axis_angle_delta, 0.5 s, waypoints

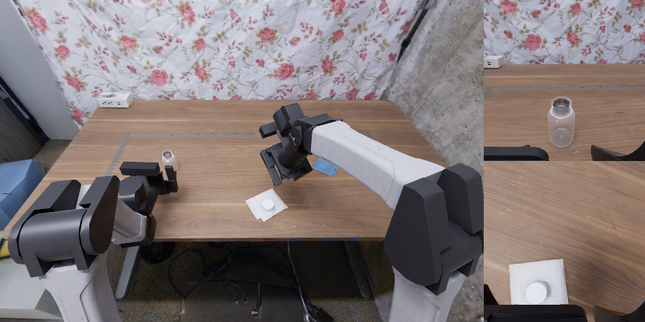R 418 -101 103, 40 10 -91, 37 -93 6, 62. L 501 284 51, 100 -5 -7, -5 -100 0, 74. Camera 11 43 627, 69 -3 -73, -3 -100 1

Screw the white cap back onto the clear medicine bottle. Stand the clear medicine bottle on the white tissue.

right position: -2.7 2.9 -1.8; rotation: -0.16 0.95 0.26 9.8; gripper: 6.2
left position: 0.0 0.0 0.1; rotation: 0.20 0.90 0.40 0.8; gripper: 7.4
